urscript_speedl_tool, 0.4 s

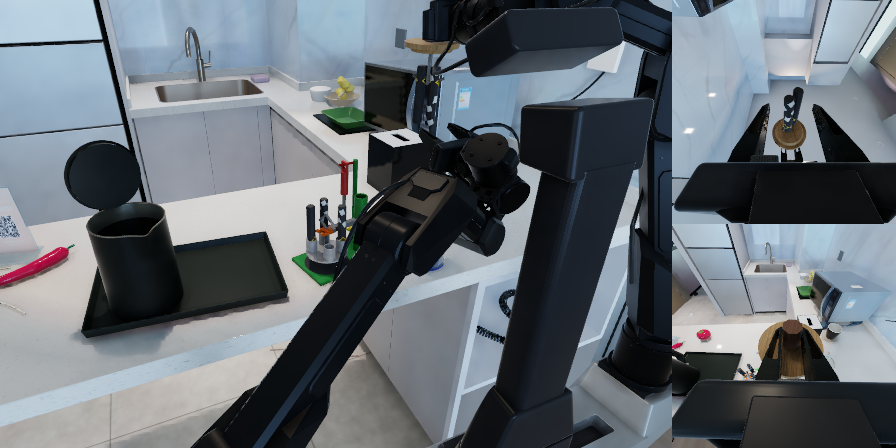R 160 71 773, -32 18 93, 95 0 32, 22. L 180 232 745, -41 -22 89, -91 1 -41, 58. Camera 533, 0 49 87, 100 0 0

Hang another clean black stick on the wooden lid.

speedl(in_tool([0.000, 0.000, 0.000, 0.00, 0.00, 0.00]), a=5) # right
rq_move(255) # right
speedl(in_tool([-0.001, 0.001, -0.001, 0.00, 0.00, 0.00]), a=5) # left
rq_move(108) # left
